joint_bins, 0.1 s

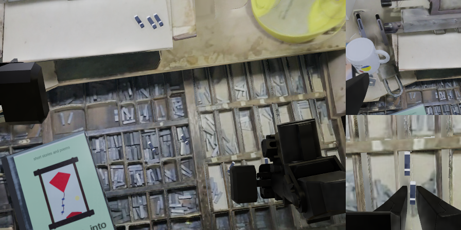R joints 8 111 30 10 -2 7, 286 -184 -104, 32 8 -94, 3 -100 -7, 8. L joints -1 70 74 -45 1 -1, 349 224 277, 76 -2 -65, -1 -100 2, 86. Camera 98 12 797, 33 -2 -94, -5 -100 0

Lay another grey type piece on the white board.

128 128 128 129 128 128 31 128 128 128 128 128 128 255
